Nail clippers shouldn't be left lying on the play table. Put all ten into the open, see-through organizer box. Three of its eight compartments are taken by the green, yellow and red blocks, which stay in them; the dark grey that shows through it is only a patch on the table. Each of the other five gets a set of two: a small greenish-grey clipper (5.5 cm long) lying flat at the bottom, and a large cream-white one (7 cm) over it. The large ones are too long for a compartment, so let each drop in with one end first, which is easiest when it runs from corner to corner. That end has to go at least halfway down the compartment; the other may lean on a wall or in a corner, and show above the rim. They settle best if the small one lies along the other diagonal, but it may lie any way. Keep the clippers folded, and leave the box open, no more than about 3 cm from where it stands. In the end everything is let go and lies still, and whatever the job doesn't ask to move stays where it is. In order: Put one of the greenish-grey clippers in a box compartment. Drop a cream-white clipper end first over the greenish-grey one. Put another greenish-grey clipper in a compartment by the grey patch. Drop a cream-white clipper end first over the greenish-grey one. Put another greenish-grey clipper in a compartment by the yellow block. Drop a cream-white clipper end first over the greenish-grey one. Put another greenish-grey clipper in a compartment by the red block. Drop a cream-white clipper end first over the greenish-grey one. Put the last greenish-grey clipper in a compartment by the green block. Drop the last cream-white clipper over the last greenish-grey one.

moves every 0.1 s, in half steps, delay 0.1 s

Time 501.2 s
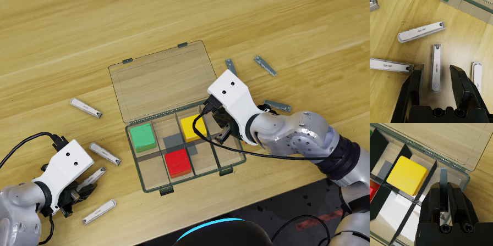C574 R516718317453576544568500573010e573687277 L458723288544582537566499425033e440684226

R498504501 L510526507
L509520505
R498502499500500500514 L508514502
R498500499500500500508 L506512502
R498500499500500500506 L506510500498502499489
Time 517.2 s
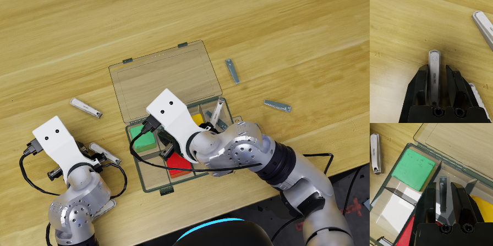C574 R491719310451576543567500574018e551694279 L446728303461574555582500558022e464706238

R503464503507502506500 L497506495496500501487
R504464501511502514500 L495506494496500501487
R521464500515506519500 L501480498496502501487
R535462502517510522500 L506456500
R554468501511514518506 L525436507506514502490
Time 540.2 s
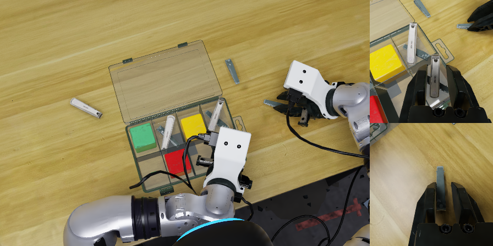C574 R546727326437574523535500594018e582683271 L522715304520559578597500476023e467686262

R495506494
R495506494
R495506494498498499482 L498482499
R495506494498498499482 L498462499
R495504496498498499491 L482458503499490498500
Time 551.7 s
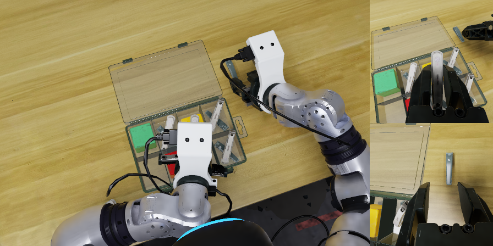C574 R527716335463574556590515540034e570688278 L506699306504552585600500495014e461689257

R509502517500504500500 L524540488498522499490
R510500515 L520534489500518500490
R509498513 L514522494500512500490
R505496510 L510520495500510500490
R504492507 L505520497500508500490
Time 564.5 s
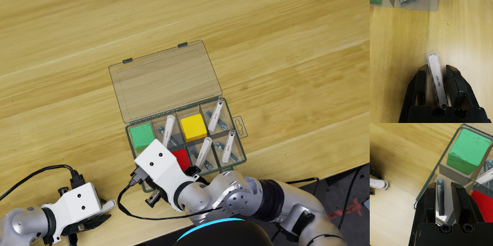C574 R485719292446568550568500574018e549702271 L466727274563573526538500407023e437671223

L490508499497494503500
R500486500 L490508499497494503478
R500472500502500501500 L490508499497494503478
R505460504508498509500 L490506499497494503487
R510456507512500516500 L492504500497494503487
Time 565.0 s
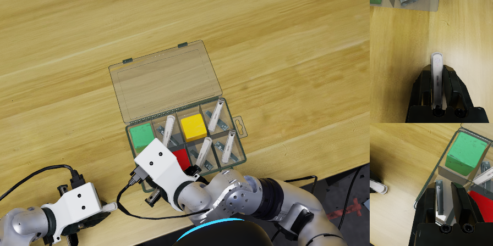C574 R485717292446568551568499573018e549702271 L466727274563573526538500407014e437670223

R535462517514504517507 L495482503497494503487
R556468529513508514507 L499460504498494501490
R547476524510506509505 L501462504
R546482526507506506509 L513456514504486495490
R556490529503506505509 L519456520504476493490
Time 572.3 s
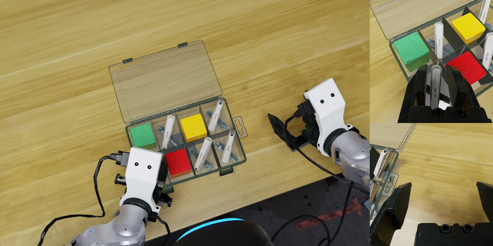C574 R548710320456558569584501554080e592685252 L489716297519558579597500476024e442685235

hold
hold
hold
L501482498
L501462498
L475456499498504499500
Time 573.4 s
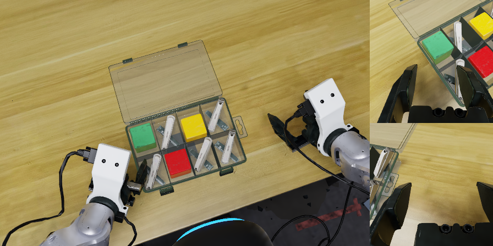C574 R548710320456558569584501554080e592685252 L476710295522561576596500472050e437672227

L446488507502506499529
L444490506502504501517
L454488507
L465490506
L469490507502500501500
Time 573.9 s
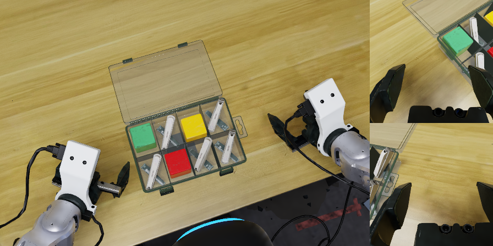C574 R548710320456558569584501554080e592685252 L466709295526561575595499467080e436665222

L471492506
L469492505501500502500
L472492504
L474492505
L474492505502500501500
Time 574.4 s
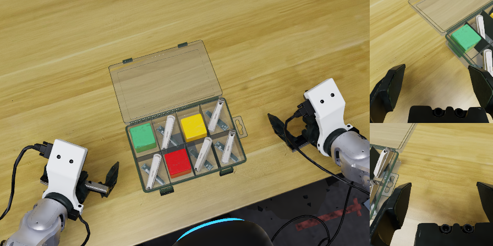C574 R548710320456558569584501554080e592685252 L463709295528562574594499466080e436664221

L475492505
L480492504
L486492504
L490492505
L490494505
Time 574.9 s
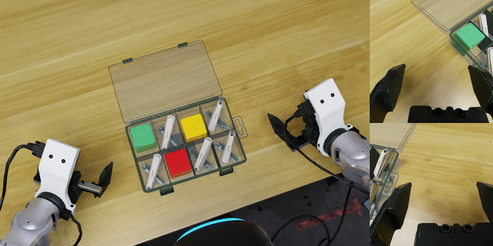C574 R548710320456558569584501554080e592685252 L460709295529561573593498465080e437663220

L490494505
L490492505
L492492506
L493492504
L493492504
L492492506
L490492505
L490492505
L492492506
L492492506
L493492504
L493492504
L492492506
L492492506
L490492505
L492492506
L492492506
L492492506
L492492506
L492492506
L494494505
L495496503
L498498501
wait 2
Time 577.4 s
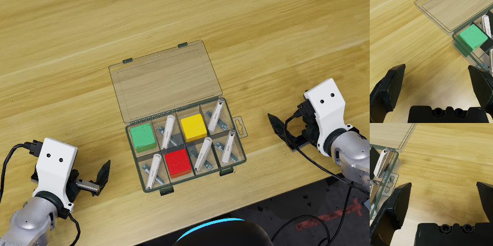C574 R548710320456558569584501554080e592685252 L459708296528561574594499465080e437663220

hold
hold
hold
hold
hold
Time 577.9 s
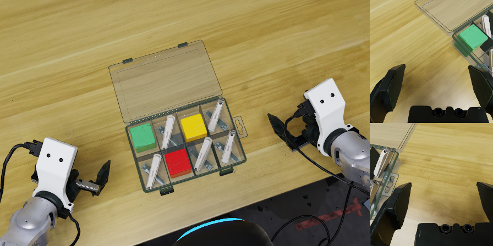C574 R548710320456558569584501554080e592685252 L459708296528561574594499465080e437663220

hold
hold
hold
hold
hold
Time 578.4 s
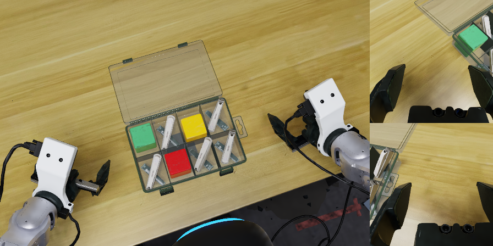C574 R548710320456558569584501554080e592685252 L459708296528561574594499465080e437663220

done
